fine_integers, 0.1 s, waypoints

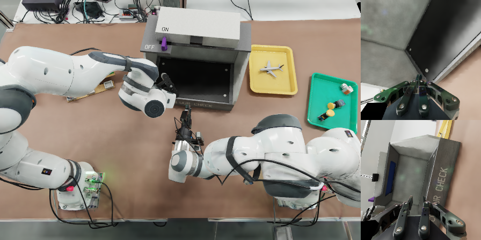R 309 -13 123, 99 -15 -1, -5 -24 -97, 30. L 425 155 138, 68 11 -72, -60 -47 -64, 0. Camera -88 16 1042, 35 1 -94, 0 -100 -1
30933,-1316,12290,-13309,12192,-14892,3035,42487,15523,13838,-22156,12574,-7919,46

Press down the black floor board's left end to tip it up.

33544,-2123,12010,-13427,11851,-14824,2985,43735,14257,12218,-22323,12612,-8279,34
